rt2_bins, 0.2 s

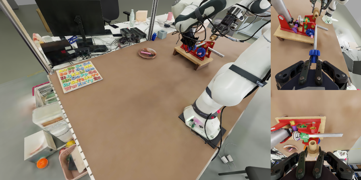R 323 -82 271, 6 49 -87, -99 10 -1, 44. L 350 208 252, -37 -51 -78, -92 8 39, 20. Camera 4 1086 669, 47 -45 -76, -62 -78 7

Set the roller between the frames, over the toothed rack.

0 128 127 124 128 128 129 244 128 127 120 129 134 128 255
